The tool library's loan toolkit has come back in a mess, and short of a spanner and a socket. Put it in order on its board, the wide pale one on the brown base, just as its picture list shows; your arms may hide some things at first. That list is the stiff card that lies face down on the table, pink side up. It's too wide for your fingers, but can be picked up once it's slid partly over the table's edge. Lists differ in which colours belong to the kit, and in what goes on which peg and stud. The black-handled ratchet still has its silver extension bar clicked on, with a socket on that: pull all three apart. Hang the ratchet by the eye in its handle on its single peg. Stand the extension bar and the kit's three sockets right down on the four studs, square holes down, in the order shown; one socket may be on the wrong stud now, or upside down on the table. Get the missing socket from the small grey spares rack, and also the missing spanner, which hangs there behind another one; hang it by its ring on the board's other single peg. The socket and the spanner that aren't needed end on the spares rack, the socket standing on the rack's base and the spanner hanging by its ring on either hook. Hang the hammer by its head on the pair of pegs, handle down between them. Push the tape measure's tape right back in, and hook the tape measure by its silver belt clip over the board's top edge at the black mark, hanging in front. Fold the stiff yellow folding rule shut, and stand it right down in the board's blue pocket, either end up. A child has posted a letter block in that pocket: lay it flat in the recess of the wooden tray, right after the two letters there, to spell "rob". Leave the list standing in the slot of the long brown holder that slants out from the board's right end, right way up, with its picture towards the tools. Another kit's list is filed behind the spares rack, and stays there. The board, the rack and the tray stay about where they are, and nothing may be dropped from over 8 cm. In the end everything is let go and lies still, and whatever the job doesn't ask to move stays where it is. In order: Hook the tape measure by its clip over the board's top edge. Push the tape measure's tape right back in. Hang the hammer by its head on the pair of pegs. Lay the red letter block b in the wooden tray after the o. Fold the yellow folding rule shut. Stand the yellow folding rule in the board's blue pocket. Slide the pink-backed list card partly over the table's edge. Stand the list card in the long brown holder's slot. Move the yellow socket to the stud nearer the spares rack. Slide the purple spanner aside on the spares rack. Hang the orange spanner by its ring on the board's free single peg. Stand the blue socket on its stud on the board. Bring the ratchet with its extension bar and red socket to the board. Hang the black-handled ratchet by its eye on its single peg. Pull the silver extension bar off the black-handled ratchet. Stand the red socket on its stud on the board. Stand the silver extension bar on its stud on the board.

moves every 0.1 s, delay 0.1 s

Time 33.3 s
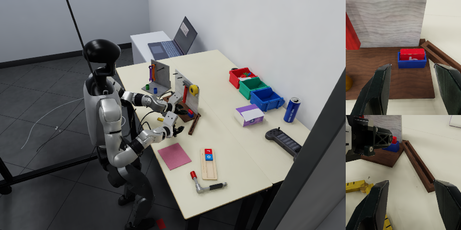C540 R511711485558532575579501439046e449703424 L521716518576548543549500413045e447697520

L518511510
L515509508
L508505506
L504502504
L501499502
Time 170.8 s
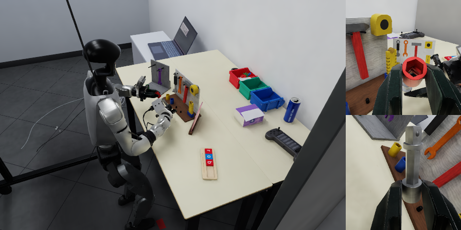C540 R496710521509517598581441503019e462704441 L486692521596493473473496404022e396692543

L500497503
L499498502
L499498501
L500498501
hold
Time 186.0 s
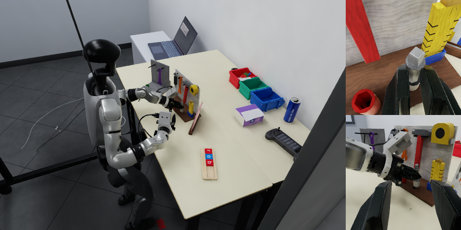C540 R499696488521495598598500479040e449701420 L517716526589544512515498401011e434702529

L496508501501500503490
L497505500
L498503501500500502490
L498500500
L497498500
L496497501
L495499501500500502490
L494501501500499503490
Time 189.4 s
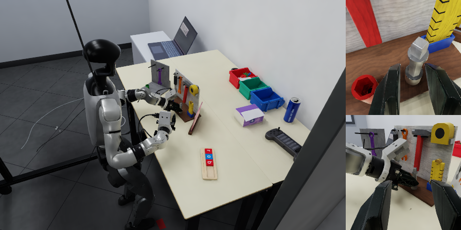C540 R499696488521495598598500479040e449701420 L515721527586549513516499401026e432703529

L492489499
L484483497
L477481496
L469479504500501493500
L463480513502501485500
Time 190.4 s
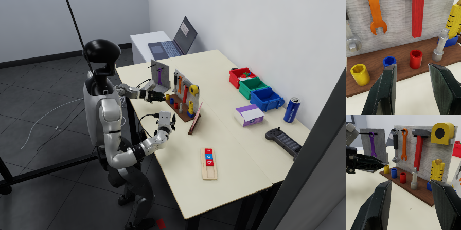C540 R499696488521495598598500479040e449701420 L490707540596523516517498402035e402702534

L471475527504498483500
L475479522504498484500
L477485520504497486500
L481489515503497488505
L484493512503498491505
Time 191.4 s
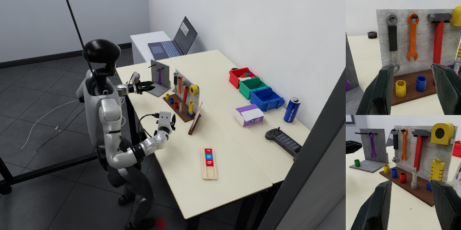C540 R499696487521495598598500479040e449701420 L478697551598494520520499402040e387698529

L497505502
L498503502
L499502501
hold
hold
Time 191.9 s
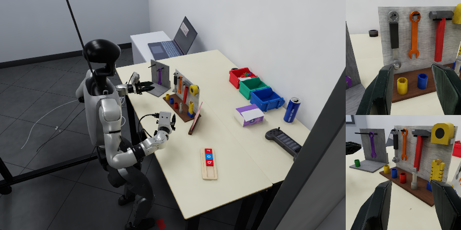C540 R499696487521495598598500479040e449701420 L477698551598495521521499402040e387697529

hold
hold
hold
hold
hold
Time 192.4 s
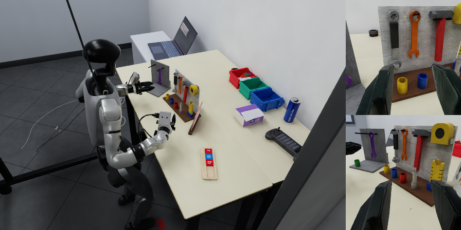C540 R499696487521495598598500479040e449701420 L477698551598496521521499402040e387697529

hold
hold
hold
hold
hold
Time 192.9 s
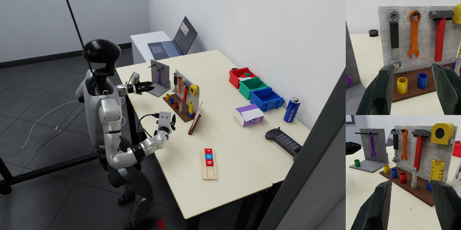C540 R499696487521495598598500479040e449701420 L477698551598496521521499402040e387697529

hold
hold
hold
hold
hold
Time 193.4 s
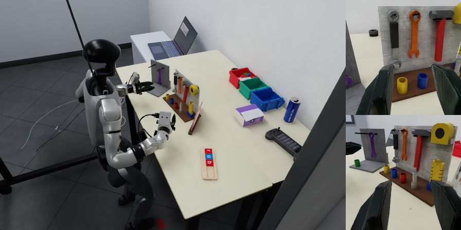C540 R499696487521495598598500479040e449701420 L477698551598496521521499402040e387697529

done
